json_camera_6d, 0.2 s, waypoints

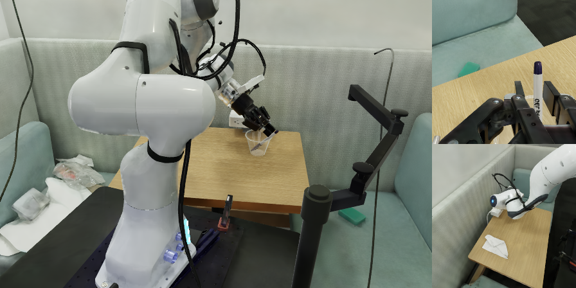R 192 -47 1236, 70 70 -11, -54 42 -73, 28. Camera 679, 0 -87 -50
{"arm": {"position": [0.192, -0.047, 1.236], "rotation": [0.464, -0.573, -0.676, -0.538, 0.423, -0.729], "gripper": 0.028}}

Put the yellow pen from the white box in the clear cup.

{"arm": {"position": [0.191, -0.048, 1.234], "rotation": [0.467, -0.569, -0.677, -0.541, 0.422, -0.728], "gripper": 0.028}}
